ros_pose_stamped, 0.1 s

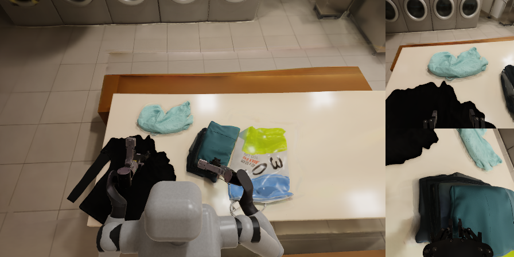R 395 -177 141, 60 33 -73, 79 -40 47, 10. L 459 215 197, 79 -14 -60, -16 -99 2, 71. Camera -90 -41 1351, 51 -3 -86, -5 -100 0
right_pose: {position: {x: 0.3952, y: -0.1770, z: 0.1414}, orientation: {x: 0.752, y: 0.547, z: 0.366, w: 0.048}}
right_gripper: {position: 0.0100}
left_pose: {position: {x: 0.4591, y: 0.2147, z: 0.1972}, orientation: {x: 0.893, y: -0.065, z: 0.444, w: 0.045}}
left_gripper: {position: 0.0706}

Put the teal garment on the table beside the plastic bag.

right_pose: {position: {x: 0.3976, y: -0.1787, z: 0.1456}, orientation: {x: 0.750, y: 0.546, z: 0.369, w: 0.050}}
right_gripper: {position: 0.0000}
